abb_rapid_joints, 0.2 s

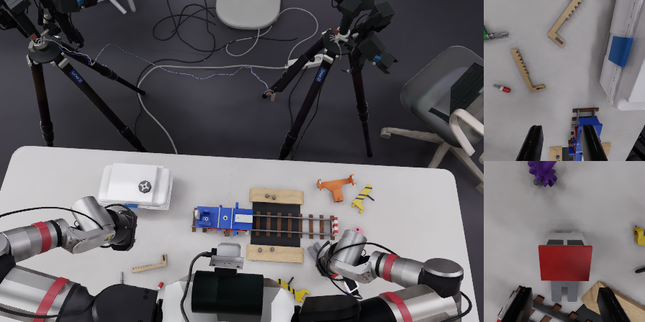R joints -39 -80 74 -117 133 -49 -60, 189 -316 85, 0 0 -100, -54 84 0, 62. L joints -78 102 -100 -127 -106 -38 131, 237 332 213, 7 -11 -99, 100 -1 7, 36. Camera 46 -34 1358, 37 2 -93, 5 -100 -1
T_ROB_R: MoveAbsJ [-38.6,-79.7,73.6,-116.5,133.1,-49.3,-59.5], vmax, fine, tool0;
T_ROB_R: g_MoveTo 61.7;
T_ROB_L: MoveAbsJ [-77.7,102.2,-99.6,-127.2,-106.4,-38.5,131.4], vmax, fine, tool0;
T_ROB_L: g_MoveTo 35.6;

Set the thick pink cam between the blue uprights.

T_ROB_R: MoveAbsJ [-39.5,-83.2,70.1,-116.5,129.0,-49.6,-52.8], vmax, fine, tool0;
T_ROB_R: g_MoveTo 62.2;
T_ROB_L: g_MoveTo 36.1;
